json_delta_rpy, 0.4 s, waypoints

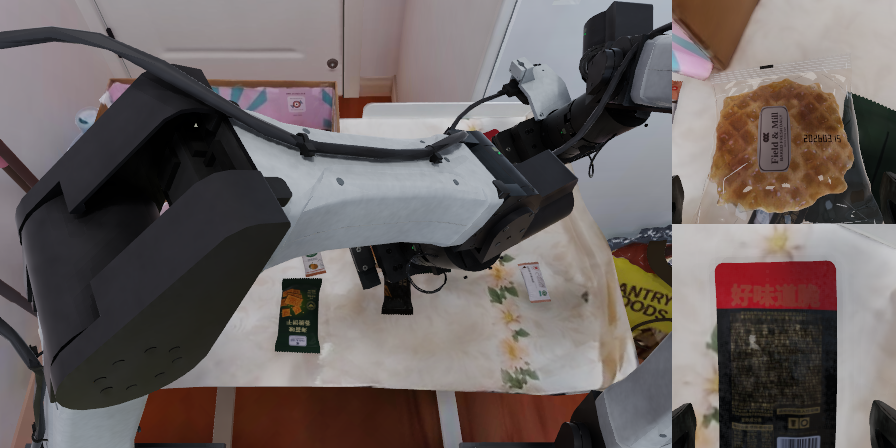R 397 -250 51, 36 18 -91, 43 -90 -1, 86. L 262 -66 65, 48 22 -85, 39 -92 -2, 98. Camera -25 5 570, 52 0 -86, 0 -100 0

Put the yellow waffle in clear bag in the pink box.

{"right": {"position": {"x": 12.0, "y": 11.7, "z": -37.5}, "rotation": {"roll": -0.6, "pitch": 0.2, "yaw": -0.3}, "grip": 0.88}, "left": {"position": {"x": 15.8, "y": 8.3, "z": -38.9}, "rotation": {"roll": 0.3, "pitch": 0.2, "yaw": 0.8}}}
